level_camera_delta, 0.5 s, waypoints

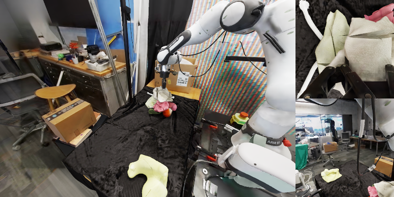R 143 475 803, 1 97 -26, -11 -26 -96, 50. Camera 616, 1 57 82, 100 -2 0

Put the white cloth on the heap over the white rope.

R493514510500497503462
